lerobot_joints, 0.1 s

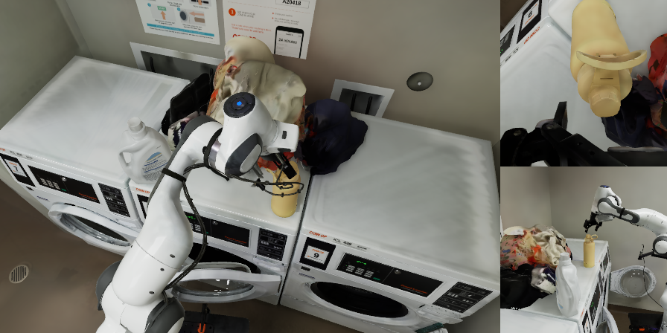R joints -52 6 21 -65 -11 93 19, 507 -378 302, 23 -32 -92, 81 59 -1, 87. Camera -42 -334 1077, 57 5 -82, 9 -100 0
{"j1.pos": -51.7, "j2.pos": 5.9, "j3.pos": 21.0, "j4.pos": -64.7, "j5.pos": -11.2, "j6.pos": 92.7, "j7.pos": 19.4, "grip.pos": 100}

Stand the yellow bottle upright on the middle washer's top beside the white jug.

{"j1.pos": -52.4, "j2.pos": 5.0, "j3.pos": 21.0, "j4.pos": -67.6, "j5.pos": -10.7, "j6.pos": 94.8, "j7.pos": 19.2, "grip.pos": 100}
